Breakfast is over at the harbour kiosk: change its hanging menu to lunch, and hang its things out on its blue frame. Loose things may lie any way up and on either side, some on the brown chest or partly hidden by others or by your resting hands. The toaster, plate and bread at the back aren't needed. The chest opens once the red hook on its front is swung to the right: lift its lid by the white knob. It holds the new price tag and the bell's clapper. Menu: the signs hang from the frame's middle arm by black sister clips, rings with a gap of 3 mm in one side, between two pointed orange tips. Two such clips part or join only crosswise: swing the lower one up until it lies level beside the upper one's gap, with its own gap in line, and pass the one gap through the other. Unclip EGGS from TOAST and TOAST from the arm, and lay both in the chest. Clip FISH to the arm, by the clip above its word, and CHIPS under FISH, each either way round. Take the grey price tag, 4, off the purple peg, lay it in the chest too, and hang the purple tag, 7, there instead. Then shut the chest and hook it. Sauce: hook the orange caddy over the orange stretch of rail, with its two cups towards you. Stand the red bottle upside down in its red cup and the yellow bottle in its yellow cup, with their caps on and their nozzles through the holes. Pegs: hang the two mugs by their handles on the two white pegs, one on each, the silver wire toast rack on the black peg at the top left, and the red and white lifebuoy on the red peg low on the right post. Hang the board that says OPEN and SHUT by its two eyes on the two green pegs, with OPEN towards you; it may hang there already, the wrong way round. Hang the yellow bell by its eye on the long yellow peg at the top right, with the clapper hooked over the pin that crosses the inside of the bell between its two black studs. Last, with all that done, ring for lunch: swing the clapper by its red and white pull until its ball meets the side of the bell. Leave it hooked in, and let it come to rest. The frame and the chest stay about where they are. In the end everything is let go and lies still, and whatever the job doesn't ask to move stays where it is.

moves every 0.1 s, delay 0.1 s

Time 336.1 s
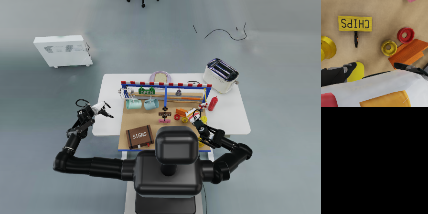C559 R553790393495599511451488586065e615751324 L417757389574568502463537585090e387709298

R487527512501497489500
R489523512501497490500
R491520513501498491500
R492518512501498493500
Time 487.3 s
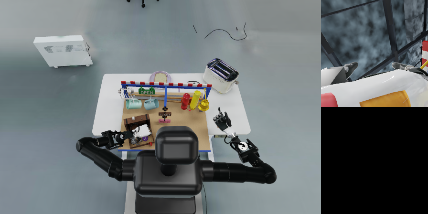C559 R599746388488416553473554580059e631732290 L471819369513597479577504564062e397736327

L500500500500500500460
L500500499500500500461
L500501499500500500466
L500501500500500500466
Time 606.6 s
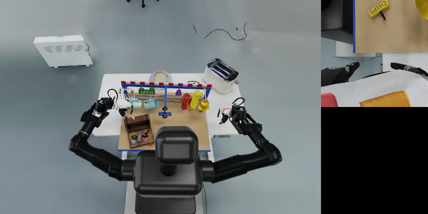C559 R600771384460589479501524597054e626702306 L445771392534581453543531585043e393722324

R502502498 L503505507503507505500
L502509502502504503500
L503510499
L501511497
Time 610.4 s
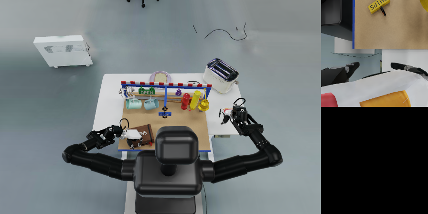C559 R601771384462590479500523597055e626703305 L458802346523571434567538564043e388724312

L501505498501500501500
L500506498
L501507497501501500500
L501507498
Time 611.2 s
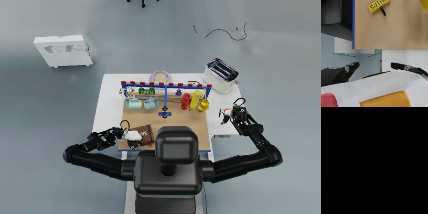C559 R601771384462590479500523597055e626703305 L459804346523573435567536565042e388725312

L499503498
L499503498
L499503498
L499503498
L499503498
L499503498
L499503498
L499503498
L499503498
R493503498497503504460 L497493504
R485507496494505508460 L495482510498500500500
R480510495492507510467 L490477520500497501500
R477512494490509512484 L486480524502495503500
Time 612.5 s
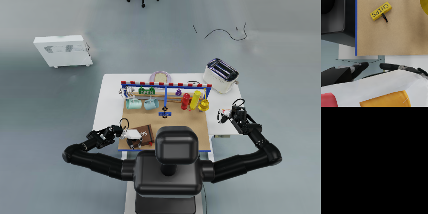C559 R595774382451584475504530595002e626703307 L457799349523572434566538565042e388723311

R478511494491508511500 L480483524502493505500
R481509495493508510500 L475485524503490506500
R484507496495507508500 L477488520503491505500
R485506495495506508500 L478489519503491505500
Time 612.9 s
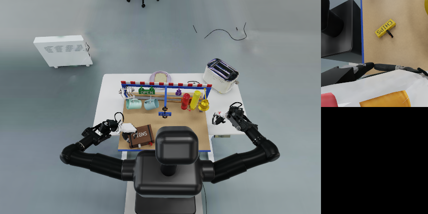C559 R587777380436572473509542590000e625703311 L448793358526575439555540573042e388719309

R482507494494507509500 L476488521503489506500
R484507495495507508500 L477488521503490506500
R483507494495507508500 L477487521503490506500
R481506494494507509500 L475486522504489506500
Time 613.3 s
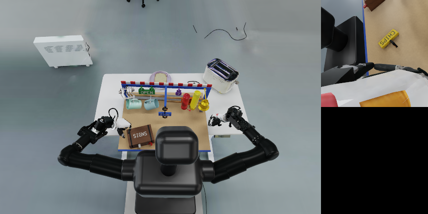C559 R580779378426562475512549586000e624703312 L439789364527579445542542581042e388716307

R483506494494506508500 L477487521504490505500
R483506494495507508500 L477488520503490505500
R481507494494508509500 L475487522503489506500
R483506494494507508500e496496506 L477487521503490506500
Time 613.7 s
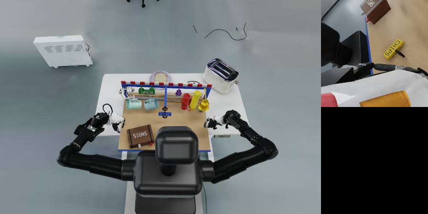C559 R573781376416550479514558580000e624704313 L429785373529583453526541588042e388715306

R483506494494507507500e496495506 L478487520503490506500
R481504495494508508500 L476487522503490506500
R482504495494507507500 L479487520503491505500
R481506494493509507500 L478487520503490505500
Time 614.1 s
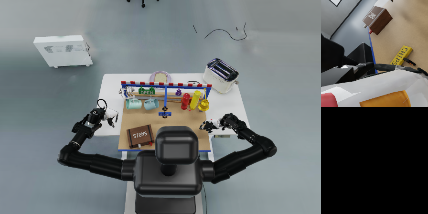C559 R566783373409538486516567573000e623704316 L419780381528587460509539592042e388714307

R477507493491510509500 L477487522503489505500
R484505493494506506500 L485491515503493504500
R484505494493507506500 L489492512502495503500
R477506494490511509500e495500511 L486492513502494503500
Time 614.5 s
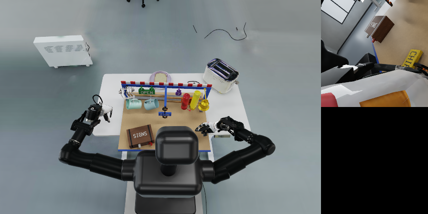C559 R558786371403526496518577561000e622705319 L410776388526591467493536593042e388715309

R473508492489511509500e493501514 L491493510502496502500
R474507492488511507500 L498497503
R474507492487511507500
R474508491487511507500
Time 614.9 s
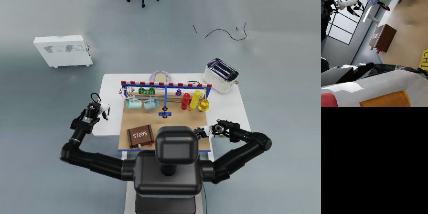C559 R548788368402515508517587545000e620706323 L408774390526592469489534593042e389715310

R475508492487511506500
R475507492486510506500
R475507493486510505500
R475508494486510504500
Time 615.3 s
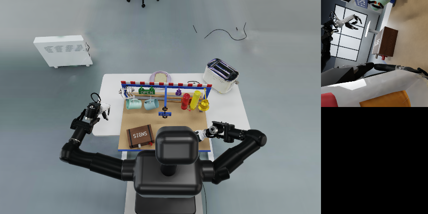C559 R538792365403510523515596523000e617709329 L408774390526592469490534593042e389715310

R475508494486510504500
R476508494485510504500
R476508493485510503500
R477508495485510503500
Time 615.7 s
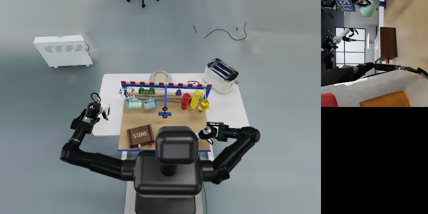C559 R527795362408512537511599496000e612714335 L408774390525592469490534593042e389715310

R477508495485509503500
R478509496485509502500
R478510496484509502500
R478510496484509502500
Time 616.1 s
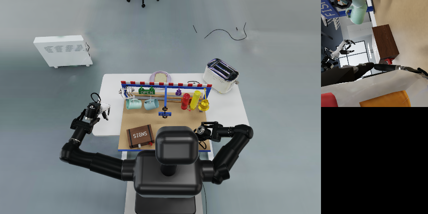C559 R519799359413518545506596474000e608719340 L408774390525592469490534593042e389715310

R478510496484509502500
R479510496484508502500 Le501494501
R479511496484508502500 Le501494501
R479511496484509502500
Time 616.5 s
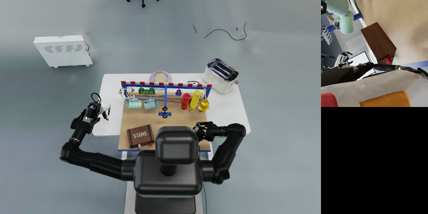C559 R509803357419529551497585448000e602727345 L408774390525592469490534593042e389714311

R479511496484509502500
R479512497484508502500
R479512497484508503500
R479512496484508504500
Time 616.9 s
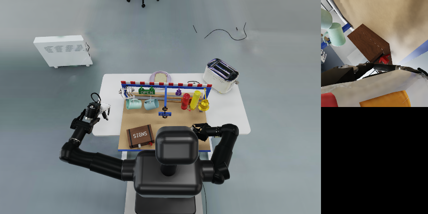C559 R502807355424538553489572431000e597733347 L408774390525592469490534593042e389713310

R480512495485508504500
R482512496486507503500
R484511498489506503500
R485510500491505503500
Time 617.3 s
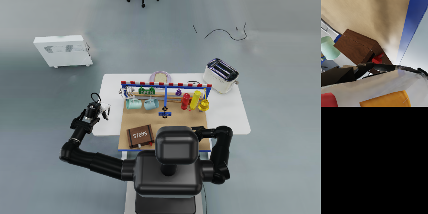C559 R494812353428546552477555419000e591742348 L408774390525592469490534593042e389713310

R487509503495503502500
R489507506
R491505506
R494503504
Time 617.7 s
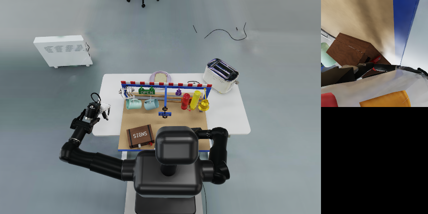C559 R489815354429548551473549417000e587746348 L408774390525592469490534593042e389713310

R496503504
R495503504e491499503
R495504505e490499503
R495503506
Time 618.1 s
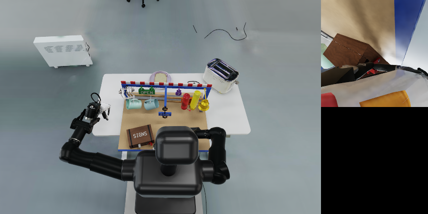C559 R487817355429548551473548417000e584747348 L408774390525592469490534593042e389713310

R495503505 Le501495501
R497501503 Le501495501
hold
hold
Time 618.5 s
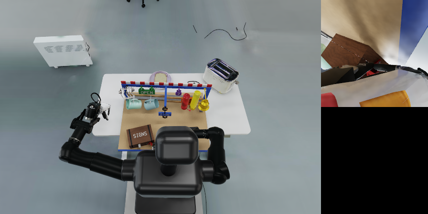C559 R486818356429548551473549417000e582747349 L408774390526592469490534593042e389712310

hold
hold
hold
hold
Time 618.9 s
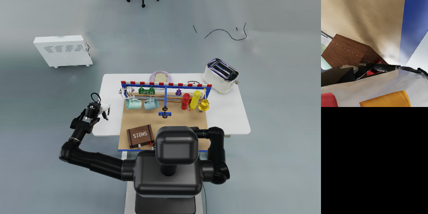C559 R486818356429548551473549417000e582747349 L408774390525592469490534593042e389712310

hold
R497496499
R495492498
R493490497499500496500
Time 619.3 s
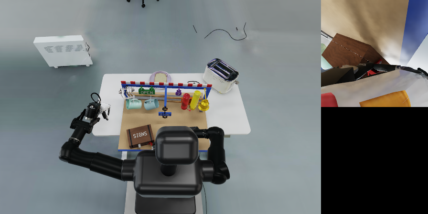C559 R485817356429548552473549417000e582746349 L408774390525592469490534593042e389712310

R492491497498501492500
R490490497499499493500
R490492496499497494500
R493495498500498497500e489489505
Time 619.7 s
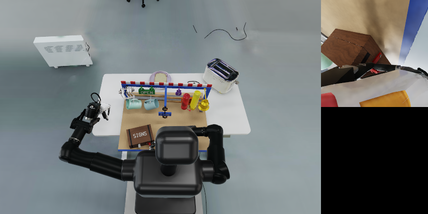C559 R482814355434556550478549416000e579743351 L408774390525592469490534593042e389712310

R496497500e494493503
hold
hold
hold
